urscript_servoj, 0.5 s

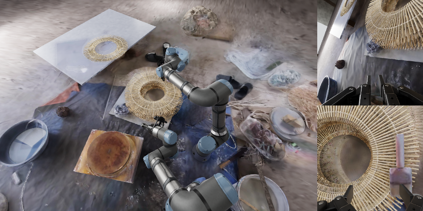R joints -112 -113 -76 -76 93 -21, 580 -598 237, 11 0 -99, -2 -100 -1, 88. L joints -117 -86 -133 3 106 51, 456 -78 270, 82 -12 -56, -56 -39 -73, 18. Camera 73 271 1284, 31 -46 -83, -83 -55 -1
servoj([-1.9611, -1.9672, -1.3261, -1.3206, 1.6166, -0.3731]) # right
rq_move(0) # right
servoj([-2.0479, -1.5073, -2.3190, 0.0611, 1.8459, 0.8939]) # left
rq_move(201) # left

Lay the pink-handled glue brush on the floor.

servoj([-1.9845, -2.0750, -1.2085, -1.3663, 1.6021, -0.3981]) # right
servoj([-2.0808, -1.6397, -2.3462, 0.2599, 1.8383, 1.0118]) # left
rq_move(203) # left
